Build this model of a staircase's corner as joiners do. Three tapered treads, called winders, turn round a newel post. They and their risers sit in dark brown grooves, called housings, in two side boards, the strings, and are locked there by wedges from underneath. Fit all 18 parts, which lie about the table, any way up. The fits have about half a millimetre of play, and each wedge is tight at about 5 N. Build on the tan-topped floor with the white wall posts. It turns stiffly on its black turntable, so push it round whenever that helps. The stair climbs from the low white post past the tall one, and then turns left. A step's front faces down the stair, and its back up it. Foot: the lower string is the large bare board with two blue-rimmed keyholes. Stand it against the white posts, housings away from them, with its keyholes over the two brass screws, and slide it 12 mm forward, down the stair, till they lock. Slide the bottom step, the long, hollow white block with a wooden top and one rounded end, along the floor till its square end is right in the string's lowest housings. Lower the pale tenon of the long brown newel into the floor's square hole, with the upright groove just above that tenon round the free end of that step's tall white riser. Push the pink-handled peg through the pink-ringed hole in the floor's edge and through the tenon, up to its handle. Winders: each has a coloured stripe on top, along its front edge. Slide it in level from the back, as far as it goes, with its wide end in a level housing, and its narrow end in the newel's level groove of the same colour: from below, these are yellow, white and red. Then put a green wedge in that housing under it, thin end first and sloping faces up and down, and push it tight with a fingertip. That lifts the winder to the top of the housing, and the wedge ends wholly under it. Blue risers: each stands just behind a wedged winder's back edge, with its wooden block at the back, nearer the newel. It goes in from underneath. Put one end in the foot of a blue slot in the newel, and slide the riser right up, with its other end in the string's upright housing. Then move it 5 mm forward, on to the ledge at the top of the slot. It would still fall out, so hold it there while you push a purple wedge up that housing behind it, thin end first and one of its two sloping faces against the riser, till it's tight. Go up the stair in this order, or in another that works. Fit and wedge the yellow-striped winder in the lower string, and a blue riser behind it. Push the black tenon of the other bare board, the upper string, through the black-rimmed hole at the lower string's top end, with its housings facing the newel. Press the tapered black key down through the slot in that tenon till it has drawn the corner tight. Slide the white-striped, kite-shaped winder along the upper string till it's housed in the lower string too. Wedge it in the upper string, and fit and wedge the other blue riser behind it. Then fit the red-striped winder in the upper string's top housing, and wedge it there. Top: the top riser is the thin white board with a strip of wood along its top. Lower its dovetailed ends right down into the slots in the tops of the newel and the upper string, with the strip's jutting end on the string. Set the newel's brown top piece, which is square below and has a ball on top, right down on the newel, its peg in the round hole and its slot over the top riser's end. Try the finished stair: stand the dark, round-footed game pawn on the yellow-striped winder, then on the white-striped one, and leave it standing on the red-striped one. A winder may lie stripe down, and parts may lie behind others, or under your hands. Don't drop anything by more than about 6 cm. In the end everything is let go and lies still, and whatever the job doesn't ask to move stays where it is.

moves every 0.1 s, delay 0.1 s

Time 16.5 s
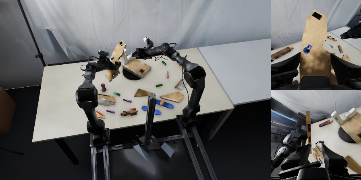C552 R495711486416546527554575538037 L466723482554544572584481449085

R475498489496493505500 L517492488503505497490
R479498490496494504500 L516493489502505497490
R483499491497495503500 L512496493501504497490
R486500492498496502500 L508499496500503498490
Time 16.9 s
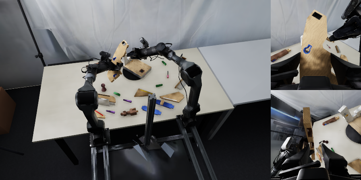C552 R488712485413544522549579538037 L469721480556541572582483446085

R488500492499496501500 L507500498499502498490
R489500493499496501500 L507501498499502498490
R490500494500497501500 L506501498499502498490
R490500494 L505501499
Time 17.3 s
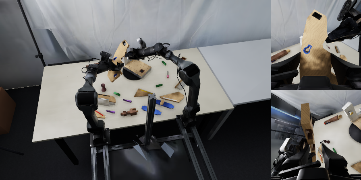C552 R485712485412543520548580538037 L470721479557540572582483445085

R492500494 L505501499
R494499495 L506500499
R495499495 L506500499499503498490
R496499494 L507500498499503498490
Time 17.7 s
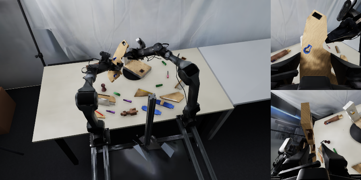C552 R484713485412543520547580538037 L469721479556540572582482446085

R496499494 L507500498499503498490
R497499494 L507500498499503498490
R497499494 L507500498499503498490
R496499494 L507500498499503498490
R497499494 L507500498499503498490
R497499494 L507500498499503498490
R497499494 L506500498499503499490
R496499494 L506500498
R496499494 L505500499
R497499494 L505500499
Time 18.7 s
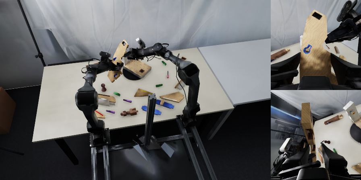C552 R484713485412543520547580538037 L469721479557540572582480447085

R497499494 L505500499
R497499494 L504500499
R497499494 L504499499
R497499494 L504499499
R497499495 L505499499
R498499496 L504499499
R498499497 L504499499
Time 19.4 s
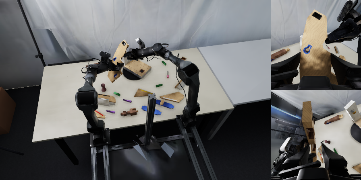C552 R483713484412543519547580538037 L470721480557540572582479446085

R499499497 L504499499
R499499497 L505499499
R498499497 L505499498
R498499497 L504499498
R499499497 L504499499
R491501497499498500500 L504499498
R483502497499496499500 L504499498
R477503497499496499500 L505499498
R477505496498496499500 L508499497501503501490
R479507494498496498500 L512499495502505502490
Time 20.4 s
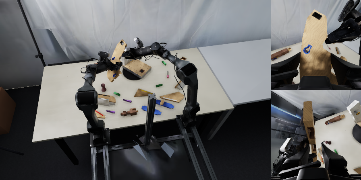C552 R480712486411543519546579539037 L467721481554540574584479450085

R480507492498495498500 L515499494502507502490
R482508491498495498500 L516499493501508501490
R491505497499497498500
R495504501 L493500504501497501490
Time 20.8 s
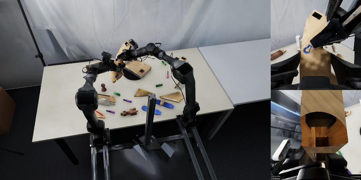C552 R472714483411543513545580540037 L473721478561540568578479442085

R495504501 L491500506501496502490
R495504501 L492501505501496502490
R497504501 L493500505501496501490
R499504501 L494500504501497501490
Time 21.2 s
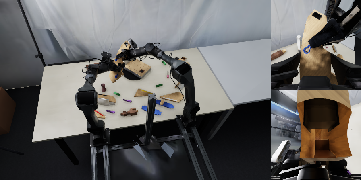C552 R471715484411544513545580540037 L472721478560540569579480442085

R500504500 L494500503501497501490
R500503501 L494501503
R500503501500500499472 L494501503
R501504501500500499472 L494501503
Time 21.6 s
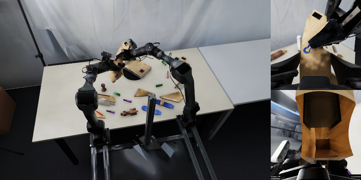C552 R471716485411544513546579540023 L472720478560539570580480443085

R500501498500500499485 L495502503
R500499497500499500491 L496502503
R499499497500499500491 L496502502
R500499497500499500491 L496502502
R500499497 L496502502
R499499497 L496502502
R500499497 L496502502
R500499497 L496502502
R499499497 L496502502
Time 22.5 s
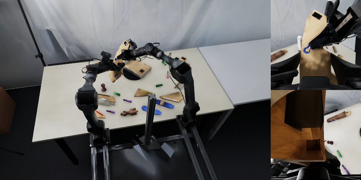C552 R471716485412545514546579540018 L472720479560539570580480443085

R500499497 L496502502
R500499497 L497502502
R500498497 L497501502
R500498496 L497501502
R500499496 L497501501
R500499497 L497501501
R500499496 L497501501
R500498496 L497502501
R500498496 L497501501
R500499496 L497501501
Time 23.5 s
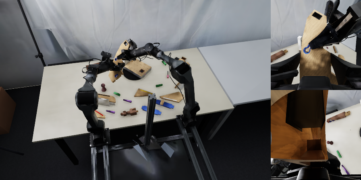C552 R471716485412545514546579540018 L472720479559539570580481443085

R500498496 L497501501
R500498496 L497501501
R500498496 L497501501
R500499497 L497501501
R500499496 L497502501
R500499496 L497501501
R500499497 L498501501
R500498497 L498501501
R500498497 L498501501
R500499497 L498501501
R500498497 L498501501499500500514
R500498497 L498501501499500500513
R500498497 L498501501499500500508
R501497499 L498501501
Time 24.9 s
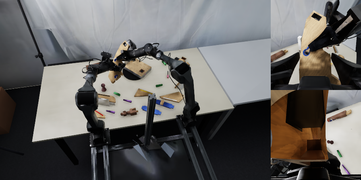C552 R470717483412545512546579540018 L472720479559539570580481443096

R503495501
R503495501
R503495501
R503495501
R503495502 L494501495
R503495501 L492501490499500502500
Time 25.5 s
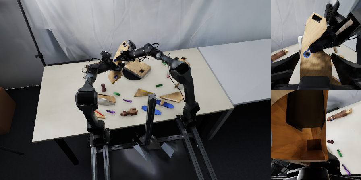C552 R470717483412545512546579540018 L471720479558539571581481444096

R503495501 L492500487
R503495501 L495495482500502501500
R503495501 L495490478501503500500
R503495501 L498493483500503499500
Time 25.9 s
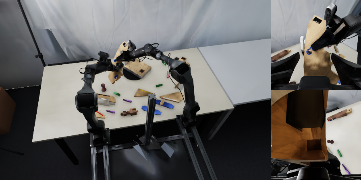C552 R470718483412545512546579540018 L468717476557539572581483444096

R503495501 L501499489499503499500
R503494502 L502504494
R503494502 L502505496
R502494501 L502505496
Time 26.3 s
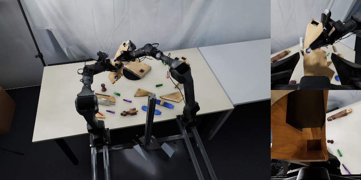C552 R470718483412545512546579540018 L467715473559538571580483442096

R502494501 L502505497
R502494501 L502505497
R502494501 L502505497
R502494501 L502505497
R502495501 L502505496
R501495501 L502505497
R500497500 L501503498
R500498500 L501502498
